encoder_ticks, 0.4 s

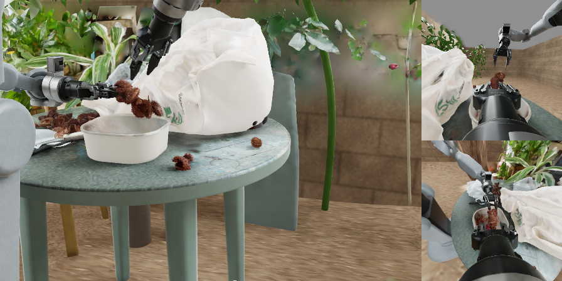R joints -19 -5 -31 127 44 -26 -42, 342 -225 215, 27 53 -80, 94 -31 11, 54. L joints 30 -59 40 -75 -50 -19 53, 384 -146 155, -14 -99 1, -99 14 1, 29. Camera -605 -702 359, 91 29 -29, 30 -95 0
1827,1996,1699,3489,2552,1751,1573,54,2387,1381,2502,1194,1481,1835,2651,29

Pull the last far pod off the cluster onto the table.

1829,2076,1705,3510,2537,1672,1615,54,2387,1381,2502,1194,1481,1835,2651,0
